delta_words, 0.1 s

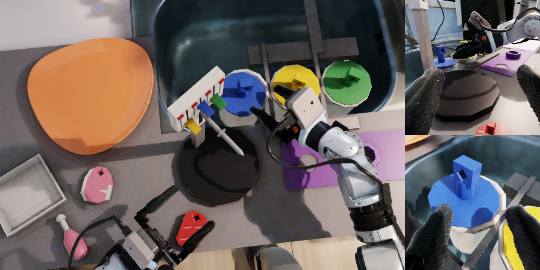R 123 756 266, -66 37 65, 71 1 71, 51. L -22 706 66, 74 -11 67, 67 0 -74, 72. Camera 803, 0 97 26, 100 0 0

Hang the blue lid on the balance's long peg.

R left 8 up 5 tipaway 1 ccw 1 close 1 L right 0
